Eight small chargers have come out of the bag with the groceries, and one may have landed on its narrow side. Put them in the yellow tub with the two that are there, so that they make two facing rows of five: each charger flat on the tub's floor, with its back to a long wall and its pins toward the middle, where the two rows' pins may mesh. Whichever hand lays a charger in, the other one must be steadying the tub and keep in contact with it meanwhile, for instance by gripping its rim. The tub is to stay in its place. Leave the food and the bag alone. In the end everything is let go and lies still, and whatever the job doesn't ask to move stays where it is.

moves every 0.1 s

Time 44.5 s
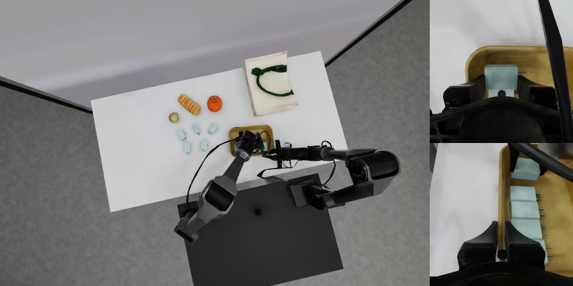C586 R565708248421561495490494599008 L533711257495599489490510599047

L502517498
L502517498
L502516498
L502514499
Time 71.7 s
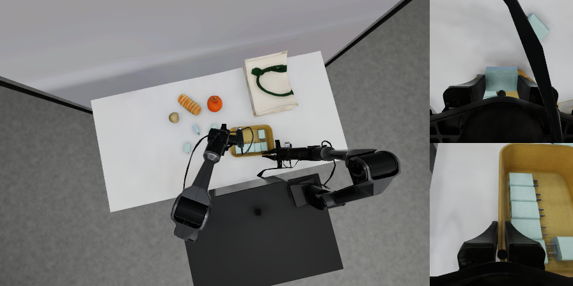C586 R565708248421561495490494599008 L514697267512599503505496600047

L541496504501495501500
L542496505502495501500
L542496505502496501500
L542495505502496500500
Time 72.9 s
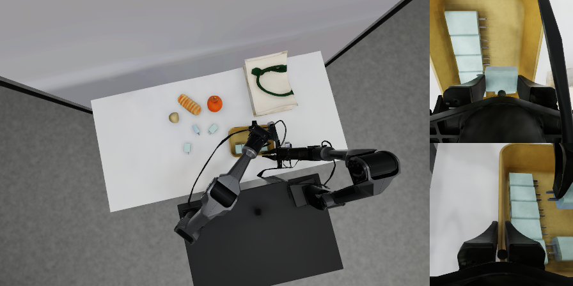C586 R565708248421561495490494599008 L551704273512599508490493599047

L509511507
L510507507503500500500
L508502506503500500500
L508500505503500500500
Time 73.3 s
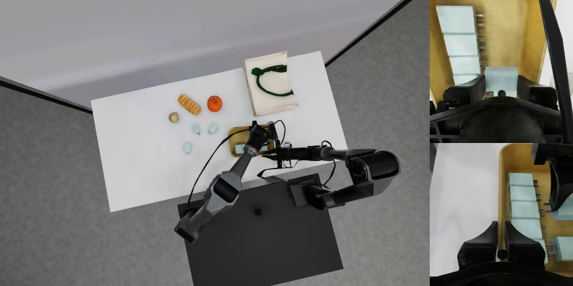C586 R565708248421561495490494599008 L552709274512599508489494599047

L508500506504500500500
L508500506504501500500
L508501506503501499500
L508501506503501499500
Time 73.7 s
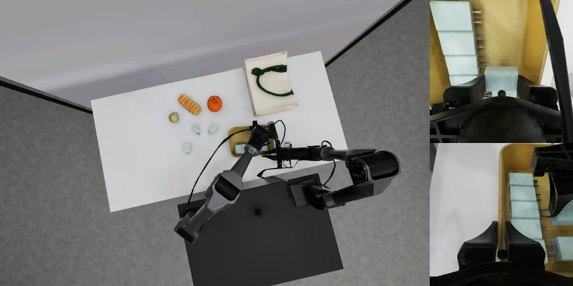C586 R565708248421561495490494599008 L553711274511599508489493599047

L507499506503501499500
L506496505503501500500
L505494505503501500500
L505493504503501500500
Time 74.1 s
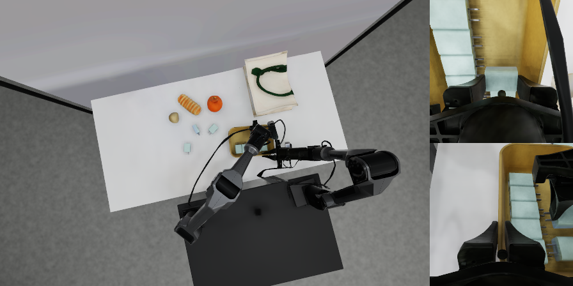C586 R565708248421561495490494599008 L554713275512599509489493599047

L504493503
L504493502
L503494502
L501496501
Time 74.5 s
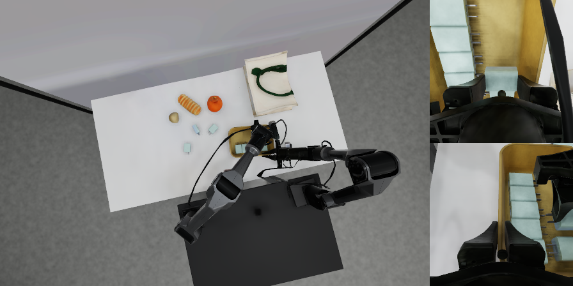C586 R565708248421561495490494599008 L555712276512599510489491599047

L500497501
L500498500
L500498500
L500498500
L500498500
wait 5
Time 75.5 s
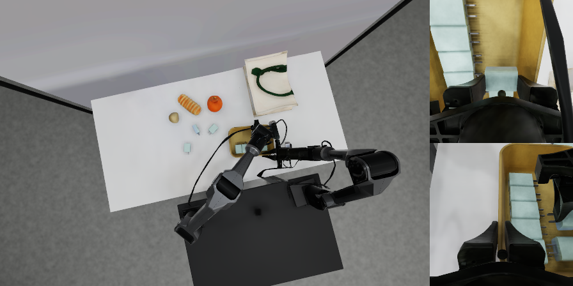C586 R565708248421561495490494599008 L555711276512599511489490599047

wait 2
L500503500
L500505501
L501508501
L501511501
L502514501
L503517500
L503517500
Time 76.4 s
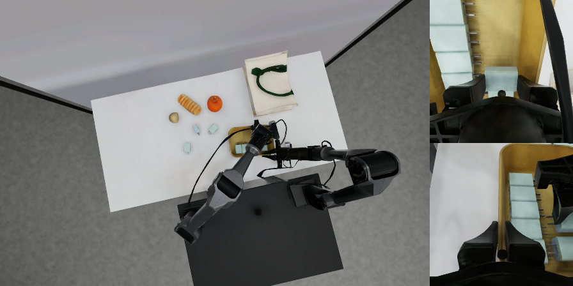C586 R565708248421561495490494599008 L555713276511599510489491599047

L504515500
L504513501
L503512502
L503511502
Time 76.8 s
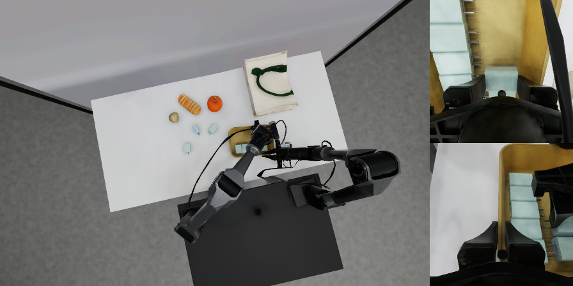C586 R565708248421561495490494599008 L556715276511599510490491599047

L502510501
L502510501
L501509501
L501509501
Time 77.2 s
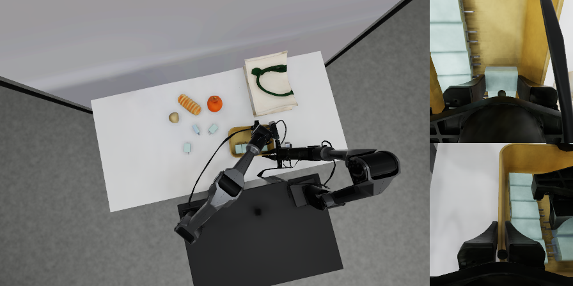C586 R565708248421561495490494599008 L556716276511599510490491599047

L501508501
L501508500
L501508501
L501508501500500499514
L500507500500500499507
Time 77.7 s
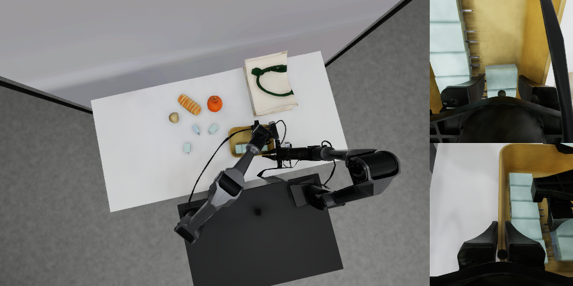C586 R565708248421561495490494599008 L557717276512599511489490599054

L500504500
L499503499
L498502498
L498502499
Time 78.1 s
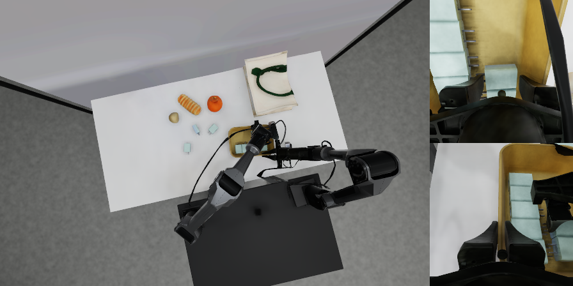C586 R565708248421561495490494599008 L557718277512599511489490599054

hold
L497488498
L495476497
L487459495499502501500
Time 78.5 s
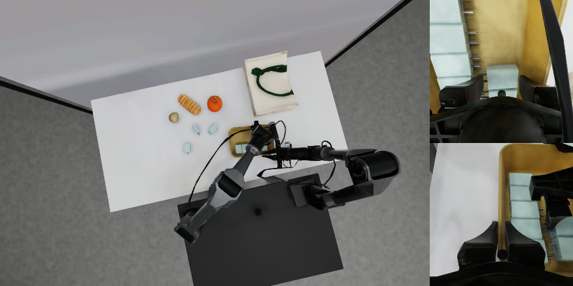C586 R565708248421561495490494599008 L556715276512599511490490599054

L479446493499505501500
L468456497498510503517
L460471503497514504517
L465486504497513504509
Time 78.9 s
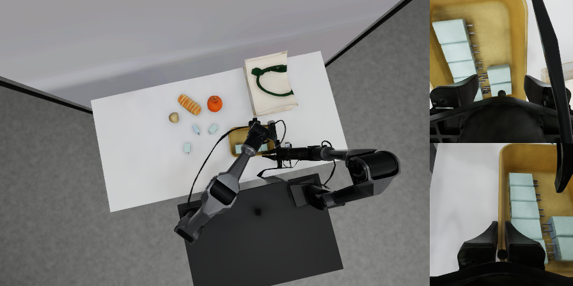C586 R565708248421561495490494599008 L547702277511599510502490599070

L463494505497514505500
L461496507498515505500
L467495506499514504500
L465495507499515504500
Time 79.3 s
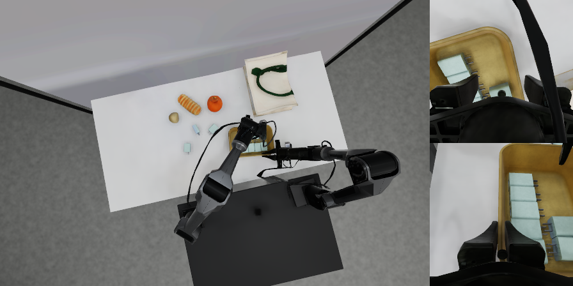C586 R565708248421561495490494599008 L536702279508599507518492598071

L461495509500516505500
L465495508500514505500
L462496509500516505500
L459496510501517506500
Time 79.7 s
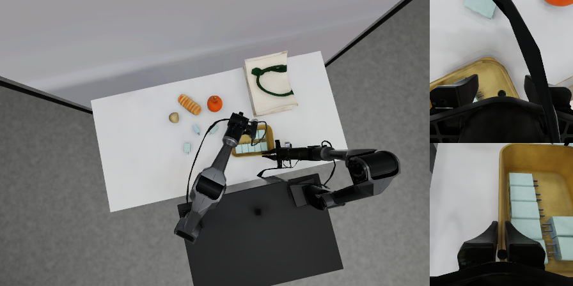C586 R565708248421561495490494599008 L525702283506600506534492594071

L465496508501515506500
L463497508500515507500
L459498510500516507500
L464498508500514506500
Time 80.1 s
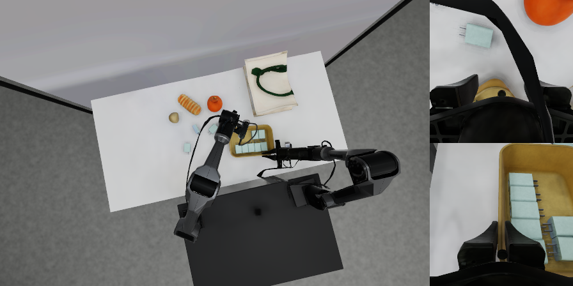C586 R565708248421561495490494599008 L514702286502600507550493586071

L468501507500513506500
L471504507499510505500
L474506505499509505500
L478507504498508505500
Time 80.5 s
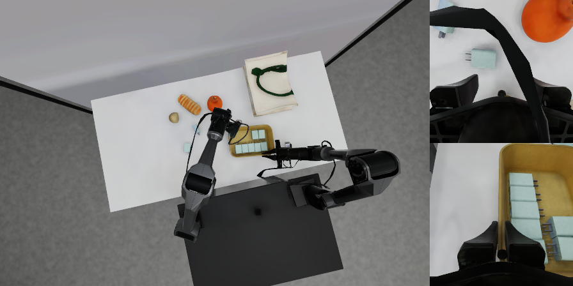C586 R565708248421561495490494599008 L506703289499600507559495580071

L482505504499506504500
L485505503498504503500
L487504502498503502500
L488504502498502502500
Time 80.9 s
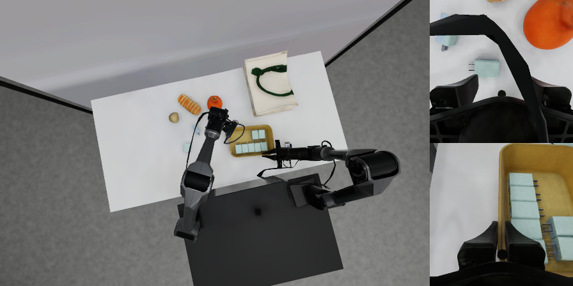C586 R565708248421561495490494599008 L502705290497600506563497577071

L488504501498501502500
L488504501498501502500
L488504500497501502500
L491502500498501502500
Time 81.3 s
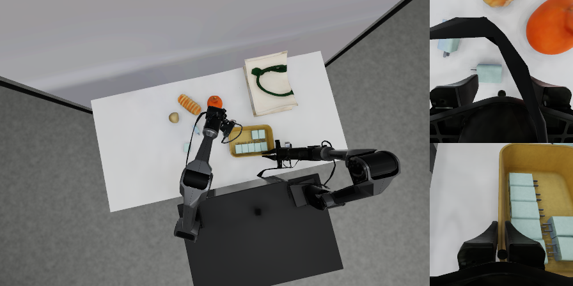C586 R565708248421561495490494599008 L500707291497600505564498577071

L493500499
L495499499
L496499499
L496499499
L495499498
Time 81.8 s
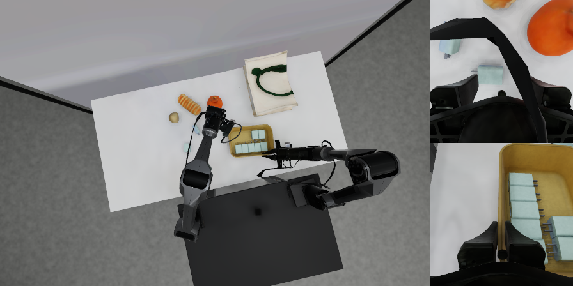C586 R565708248421561495490494599008 L499707291496600505564498577071

L496499498
L497500499
hold
hold
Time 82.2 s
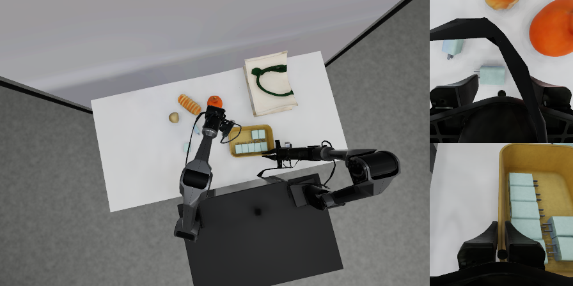C586 R565708248421561495490494599008 L498707290495600504565500576071

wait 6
L500507493
L500513487
L500513488
L501512494
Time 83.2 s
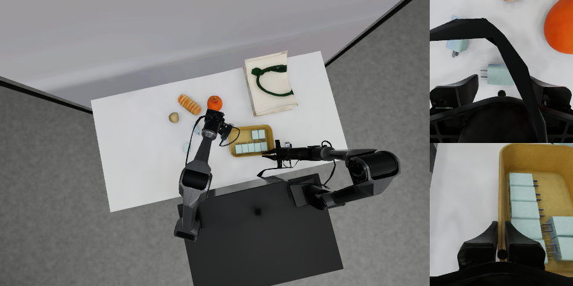C586 R565708248421561495490494599008 L497712286495600501565503576071

L502510499503500499500
L503509500503500499500
L503508500
L502508500
